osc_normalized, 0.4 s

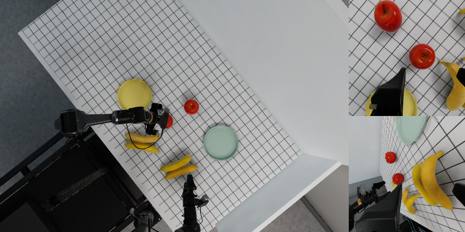R 293 -267 111, 53 66 -53, -40 -35 -84, 98. L 361 57 126, 22 -27 -94, -77 -64 1, 99. Camera 403 -13 1368, 2 3 -100, 79 -62 0

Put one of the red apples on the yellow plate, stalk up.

[0.000, 0.000, 0.000, 0.000, 0.000, 0.000, -1.00, -0.002, 0.000, 0.000, 0.000, 0.000, 0.000, -1.00]
